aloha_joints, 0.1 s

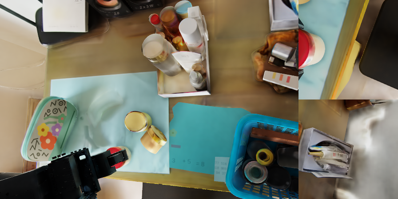R joints 10 -10 -15 -115 7 46 36, 468 -331 163, 80 23 -56, 28 -96 0, 107. L joints -45 53 -111 -127 -61 24 -71, 197 150 52, 11 4 -99, -34 94 0, 62. Camera 290 -186 691, 10 35 -93, 4 -94 -35
[-0.778, 0.923, -1.934, -2.221, -1.063, 0.421, -1.231, 0.58, 0.172, -0.180, -0.268, -2.011, 0.120, 0.801, 0.628, 1.00]

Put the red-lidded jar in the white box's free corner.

[-0.789, 0.933, -1.927, -2.251, -1.059, 0.421, -1.257, 0.19, 0.172, -0.180, -0.268, -2.011, 0.120, 0.801, 0.628, 1.00]
